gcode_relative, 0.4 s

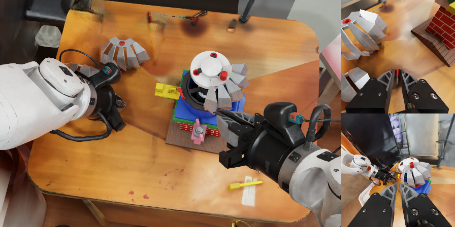R 378 -70 222, 68 57 -47, 46 -82 -34, 8. L 506 118 12, 31 -39 -87, -78 -62 0, 10. Camera 95 19 924, 39 -1 -92, -2 -100 0

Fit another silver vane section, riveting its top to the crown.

T1 G91 G1 X2.0 Y8.0 Z14.2 A-1.3 B2.1 C4.6 S7.2
T2 G91 G1 X-1.5 Y1.5 Z18.3 A-0.5 B-1.3 C0.0 S0.0
